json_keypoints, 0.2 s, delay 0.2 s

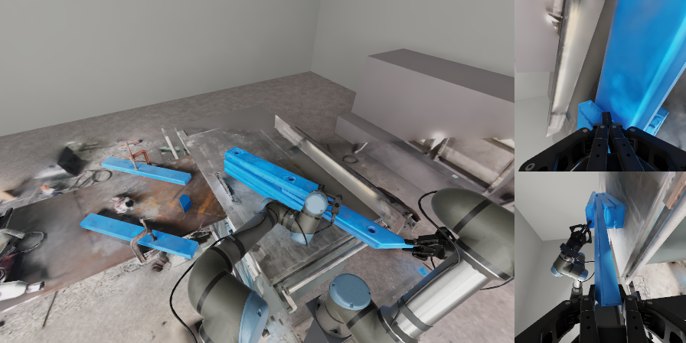R 47 -735 148, 61 79 -7, -11 0 -99, 35. L 395 -565 169, 48 -57 -67, -44 51 -74, 0. Camera -154 29 993, 67 -33 -66, -44 -90 0
{"right": {"points": [-26.5, -829.1, 156.1, 50.2, -734.6, 175.0, 44.0, -734.6, 120.6]}, "left": {"points": [337.7, -496.7, 250.2, 390.5, -559.3, 161.9, 399.4, -569.7, 177.0]}}

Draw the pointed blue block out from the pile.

{"right": {"points": [-40.3, -834.4, 156.2, 34.6, -740.0, 159.7, 32.0, -740.0, 136.2]}, "left": {"points": [337.6, -496.8, 250.3, 390.4, -559.6, 162.2, 399.2, -569.8, 177.0]}}
